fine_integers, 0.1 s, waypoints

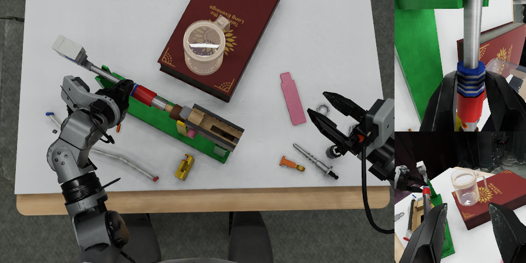R 289 -218 253, 70 70 -16, 66 -71 -24, 40. L 368 114 118, 62 -33 -71, 60 -38 70, 25. Camera 125 -11 952, 18 -1 -98, -4 -100 0
28902,-21824,25280,-19247,-5347,-14832,4012,36846,11362,11812,21154,11973,5322,2487

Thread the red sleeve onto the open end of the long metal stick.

28909,-21817,25290,-19177,-5352,-14907,4120,36202,10173,11745,21133,11887,5290,0
